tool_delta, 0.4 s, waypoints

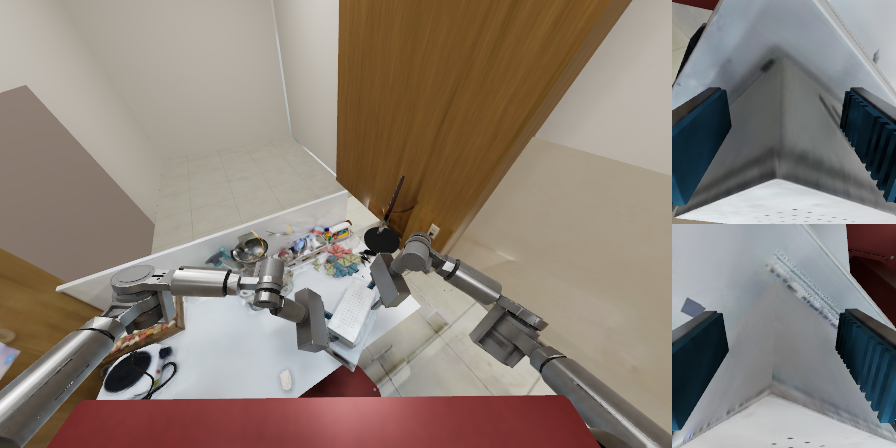R 138 652 295, -28 96 -6, 21 0 -98, 57. L -4 661 201, 46 88 9, -21 1 98, 58. Base. Camera 854, 1 70 72, 100 -1 0

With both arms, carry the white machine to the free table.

R500500500500500500498 L500500500500500500498 B493505522
